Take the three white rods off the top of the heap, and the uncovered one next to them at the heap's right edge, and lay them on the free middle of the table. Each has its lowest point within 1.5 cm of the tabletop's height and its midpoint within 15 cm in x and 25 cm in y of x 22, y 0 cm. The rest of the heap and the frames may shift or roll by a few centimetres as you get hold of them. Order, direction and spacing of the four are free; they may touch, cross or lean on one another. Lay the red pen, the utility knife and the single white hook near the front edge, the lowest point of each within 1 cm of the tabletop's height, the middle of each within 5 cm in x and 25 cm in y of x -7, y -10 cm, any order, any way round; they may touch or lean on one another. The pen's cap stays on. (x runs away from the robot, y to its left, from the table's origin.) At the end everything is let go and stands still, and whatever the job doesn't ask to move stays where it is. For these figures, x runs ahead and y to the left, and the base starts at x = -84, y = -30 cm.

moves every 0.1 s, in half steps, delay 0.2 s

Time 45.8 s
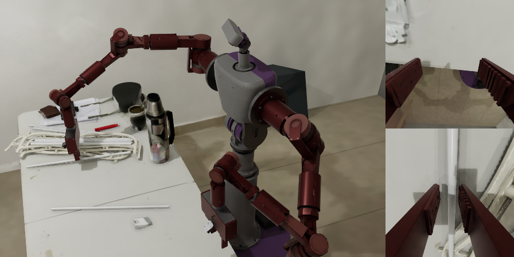C534 R366813643503600500483500599021e419699704 L525791501505600506453498588066e594758465 E480554

R500516500
R502514498
R500508498500500500491
R500502500500500500491
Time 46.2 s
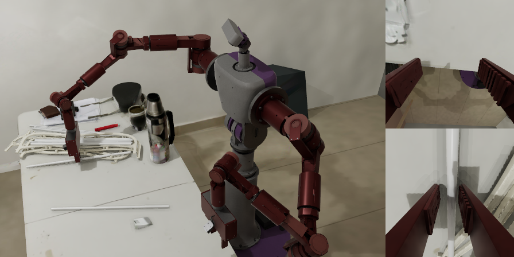C534 R367816643503600500483500599021e419701703 L525791501505600506453498588066e594758465 E480554

R500500500500500500488
R500502500500500500489
R500502500500500500491
R500500500500500500495
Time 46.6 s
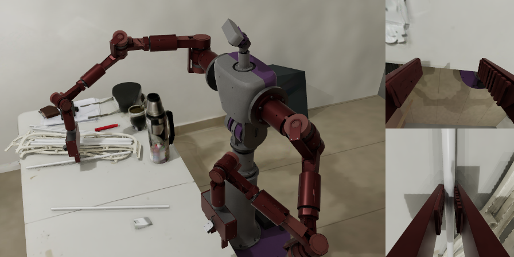C534 R366817643503600500482500598010e419701703 L525791501505600506453498588066e594758465 E480554

R500500498500500500495
R500488500500500500495
R500478500
R500484500
R500484500
R500476500
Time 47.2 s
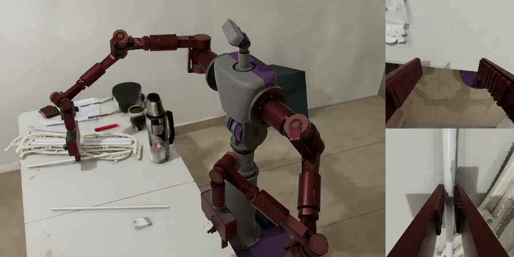C534 R367816643503600501482500598010e419700703 L525791501505600506453498588066e594758465 E480554

R498470498
R500480498
R500478500
R500474500
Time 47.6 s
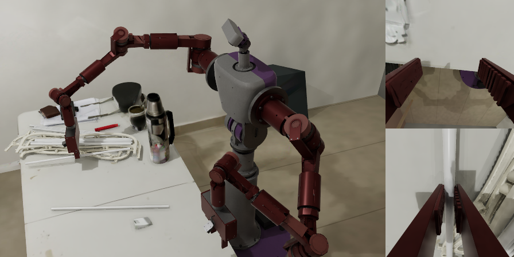C534 R367811643502600501482500598010e420697704 L525791501505600506453498588066e594758465 E480554

R498472500
R500472500
R500470500
R500478500
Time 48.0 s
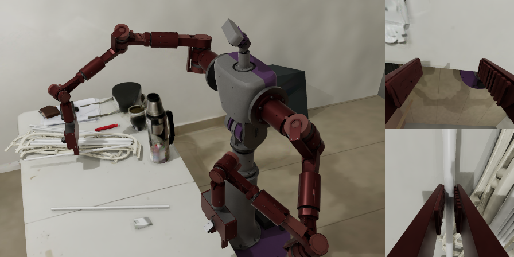C534 R367806643502600501482500598010e420694705 L525791501505600506453498588066e594758465 E480554

R498490500
hold
hold
hold
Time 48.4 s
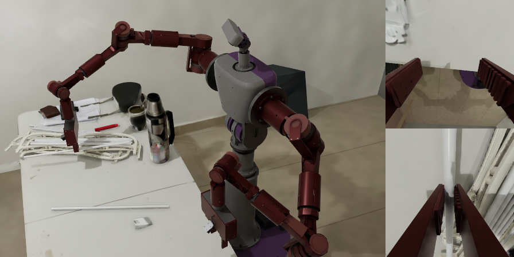C534 R367802643503600501482500598010e421692704 L525791501505600506453498588066e593758465 E480554

R509504479500502500491e502500488
R530512428498504502491e505502450
R562524363497506504491e513506405
R597532312497508504491e527512366
R626538293494510503491e543516354
R650540293494508501491e557518354
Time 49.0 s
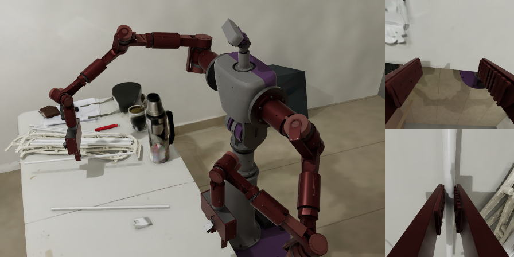C534 R375804623500600499488501599010e423693692 L525791501505600506454498589066e593758465 E480554

R655536318494508499491e563520367
R635528357494506499491e559514399
R589516416e539508441
R537506469e515502478
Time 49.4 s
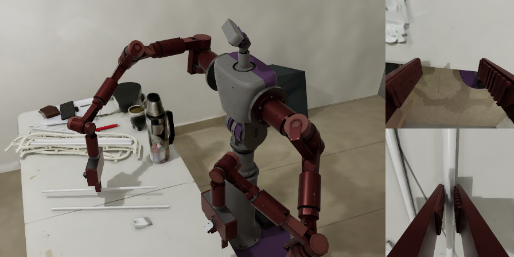C534 R405812582500600494496506600010e433696664 L525791501505600506453498588066e594758465 E480554

R507502495
hold
hold
hold
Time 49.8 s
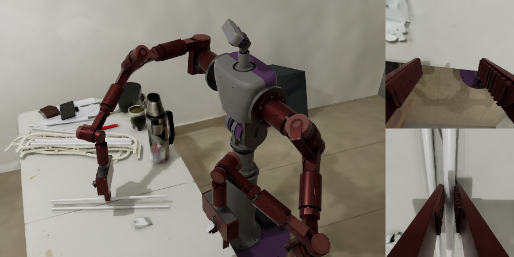C534 R414813574500600493496507600010e438698657 L526791501505600506453498588066e595758465 E480554

R500510500e498506502
R500530500e498520500
R500534500e498522498
R500518500e498510500
R502504500
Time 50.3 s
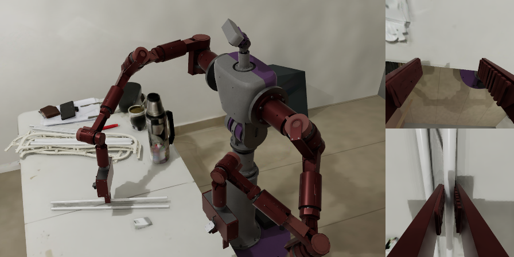C534 R413817574500600493496507600010e437700656 L526791501505600506453498588066e595758465 E480554

hold
hold
hold
R500500500498502500514
R500500502498502500511
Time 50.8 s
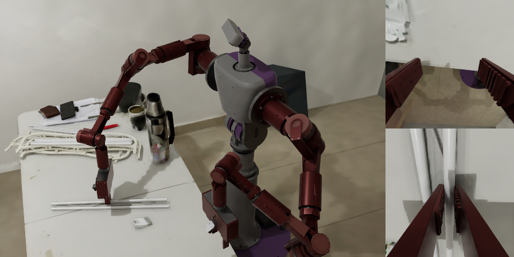C534 R413818574500600493496507600010e437701656 L526791501505600506453498588066e595758465 E480554

hold
hold
hold
hold
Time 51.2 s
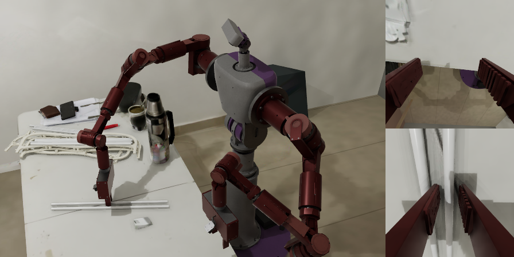C534 R414819574500600493497507600021e437701656 L526791501505600506453498588066e595758465 E480554

R500488500
R500476500
R498472500
R498472500
R500472500
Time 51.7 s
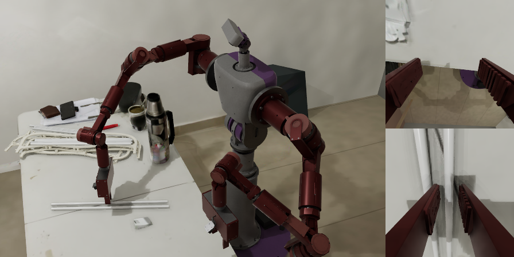C534 R413816574500600493496507600021e437699657 L526791501505600506453498588066e595758465 E480554

R500470500
R498470502e492494513
R498478502e492500513
R498490500
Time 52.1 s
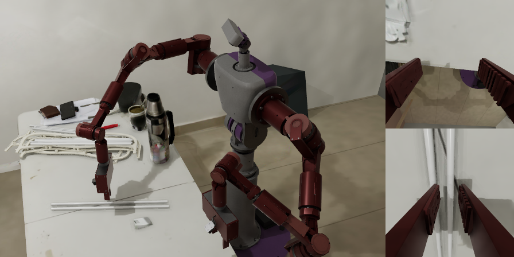C534 R414810574500600493496507600021e437696658 L526791501505600506453498588066e595758465 E480554

R500498500
hold
hold
R479498521502500500500e492494513
